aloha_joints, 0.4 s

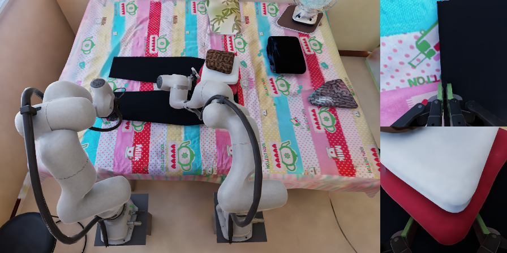R joints 5 69 33 -67 -91 100 129, 755 -151 27, 37 -72 -60, -89 -46 0, 90. L joints 21 25 -12 -131 12 155 -81, 531 364 22, 2 0 -100, 99 -13 2, 9. Camera -145 -40 1197, 46 -3 -89, -3 -100 2
[0.370, 0.436, -0.207, -2.278, 0.208, 2.714, -1.420, 0.10, 0.082, 1.201, 0.579, -1.162, -1.582, 1.738, 2.247, 1.00]

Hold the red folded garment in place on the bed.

[0.431, 0.386, -0.216, -2.337, 0.190, 2.711, -1.345, 0.00, 0.087, 1.199, 0.576, -1.161, -1.581, 1.735, 2.247, 0.99]
